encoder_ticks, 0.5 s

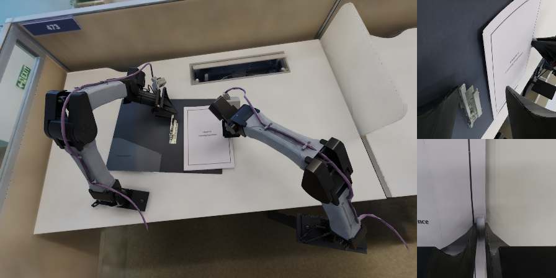R joints 53 136 114 -49 15 39, 327 -6 19, 39 8 -92, 19 -98 -1, 9. L joints 0 124 81 -36 53 -9, 386 262 38, 12 -80 -59, 1 -60 80, 55. Camera 51 2 715, 32 11 -94, 14 -99 -7
2648,3600,3344,1487,2219,2494,9,2049,3455,2968,1637,2649,1942,55

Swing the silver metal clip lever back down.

2669,3651,3435,1455,2224,2576,0,2049,3455,2968,1637,2648,1942,56
